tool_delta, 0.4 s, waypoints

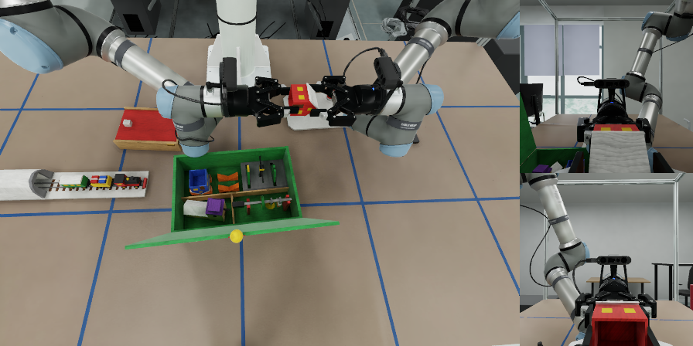R 106 435 399, 100 -2 5, 5 0 -100, 57. L 145 435 402, -100 0 -4, -4 0 100, 76. Camera 707, 4 91 42, 100 -5 0

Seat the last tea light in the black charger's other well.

R500503478500494500460 L500500476500500500501
